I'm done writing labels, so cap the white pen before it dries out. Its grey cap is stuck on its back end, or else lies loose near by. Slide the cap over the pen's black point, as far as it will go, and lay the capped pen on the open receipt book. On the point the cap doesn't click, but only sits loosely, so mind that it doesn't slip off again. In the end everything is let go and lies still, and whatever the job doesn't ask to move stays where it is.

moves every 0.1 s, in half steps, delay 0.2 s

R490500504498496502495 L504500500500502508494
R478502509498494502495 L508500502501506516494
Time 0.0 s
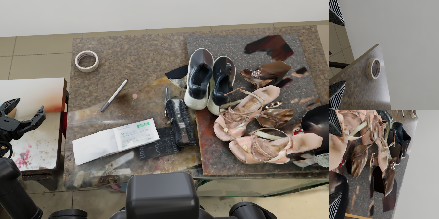C567 R630693312455558568585503553095e622702218 L381728358531529591595499468095e401744239

R455504518494486504490 L518500501500512534490
R437506527492480506492e512468509 L524500501498518546492
R418506534490474508489e517460517 L534500500497524560489
R414512534488472509492 L534504502499526568492
R404514537486472509489 L542506504501532570489
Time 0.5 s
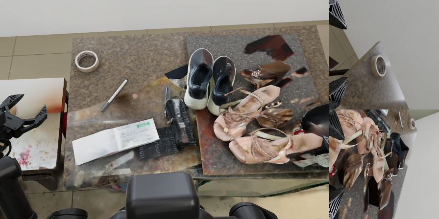C567 R620693316445558560578509562085e624699221 L383727359530536588588524460084e395741235

R404512535488472509492 L542510504499532568492
R399510531490474508489 L542508506501534566489
R397512531490476510492e512470543 L544506508503538566492
R397514527490478510488e510470540 L541510510503540562489
R401518523488480511491 L539512512503540562492
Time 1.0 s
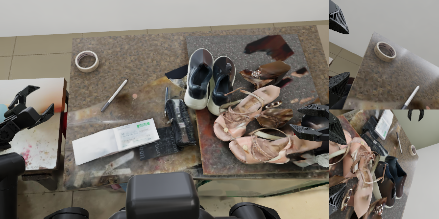C567 R595696324428557539560522577070e627692230 L393726361526552582543569442070e382728230

R399520517490484510488 L539512514505542560488
R397518517492486510492 L543512516505546558491
R394520511491490512488 L541512516505550554488
R394524509489494513491 L543506516504552552491
R394526505489496513489 L541506514504554550489
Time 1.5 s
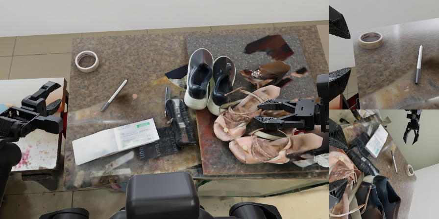C567 R569701330417551524545535582055e629686239 L404727364526561574477579443055e372709235

R392528505489498513492 L543506512504556550492
R392530503487504515493 L533506510502554546493
R436524497488502507500 L514510501497534530500
R436526495488502507500 L520522499494536532500
R410522504484512511500 L544522504492554536500
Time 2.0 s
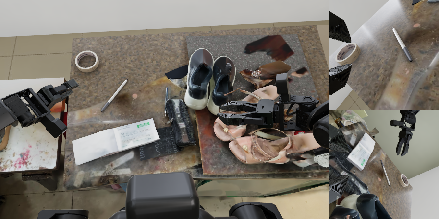C567 R543706332412542520540548578042e629682246 L416726368534569564427563472042e368668249

R394536495479514513500 L557510513492562542500
R396534497477516511500 L561516515488562543500
R396534497474518509500 L569516517486560543500
R398532499472520505500 L575512520484558543500
R400532497470522505500 L583512520482558545500
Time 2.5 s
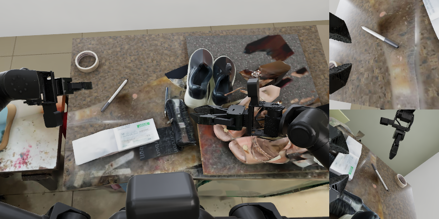C567 R520710334411536527544563564041e628677253 L429729370534584541406533511040e387643272

R412530496474522503500 L579520522484550543500
R422530494474520501500 L577530518484544539500
R444522493480514499500 L557544513487530527500
R459516490488508499500 L545550510493520518500
R480506495494504500500 L516544503494508510500
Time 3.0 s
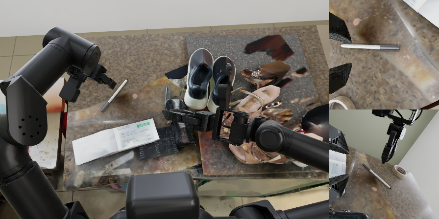C567 R499716337416539538552576537041e624669266 L447734374514598517414504550040e420638295

R492504492 L510536502e499532518
L500520502e484522511
L504510498
hold
hold
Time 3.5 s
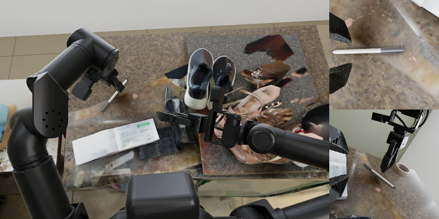C567 R495717336417541539554578533041e622667270 L451742375508599513417500555040e427644301

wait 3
L500508500500500500490
L502514498500500500490
L506526496500498500492
L508532496
L506534496e484526509
